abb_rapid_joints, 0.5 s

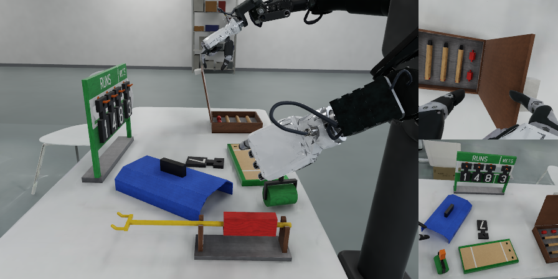R joints 78 -52 4 65 -84 21 7, 529 -298 224, 7 19 -98, 95 28 12, 52, tips 0 93 197, -1 173 206, -11 117 143, -31 122 144, -48 130 145. L joints -78 69 32 -92 12 -7 -17, 380 271 170, 16 -96 -24, 90 24 -37, 55, tips 26 91 198, 28 173 208, 31 119 145, 49 121 142, 66 128 140. Camera 427 808 370, 10 -93 -36, -99 -11 1
T_ROB_R: MoveAbsJ [77.6,-51.8,3.9,65.0,-84.2,21.4,7.1], vmax, fine, tool0;
T_ROB_R: g_MoveTo 51.7;
T_ROB_R: Set_thumb [-0.2,92.9,197.0];
T_ROB_R: Set_index [-0.9,172.5,206.5];
T_ROB_R: Set_middle [-11.0,117.1,143.3];
T_ROB_R: Set_ring [-30.5,122.0,144.4];
T_ROB_R: Set_little [-47.9,129.6,144.6];
T_ROB_L: MoveAbsJ [-77.8,68.6,31.8,-91.8,12.2,-7.0,-17.4], vmax, fine, tool0;
T_ROB_L: g_MoveTo 55.5;
T_ROB_L: Set_thumb [25.8,90.8,198.1];
T_ROB_L: Set_index [27.7,172.7,208.1];
T_ROB_L: Set_middle [31.2,118.9,145.5];
T_ROB_L: Set_ring [49.5,121.0,142.0];
T_ROB_L: Set_little [66.2,128.2,139.8];

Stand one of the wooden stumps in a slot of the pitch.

T_ROB_R: MoveAbsJ [84.7,-49.8,0.0,75.9,-84.6,38.7,-10.5], vmax, fine, tool0;
T_ROB_R: g_MoveTo 31.6;
T_ROB_R: Set_thumb [-0.4,99.3,196.9];
T_ROB_R: Set_index [-1.4,165.9,205.7];
T_ROB_R: Set_ring [-30.5,122.0,144.3];
T_ROB_L: MoveAbsJ [-76.5,69.9,31.1,-93.8,-6.6,-9.4,-9.0], vmax, fine, tool0;
T_ROB_L: g_MoveTo 62.0;
T_ROB_L: Set_thumb [25.8,91.4,198.1];
T_ROB_L: Set_index [27.7,172.1,208.1];
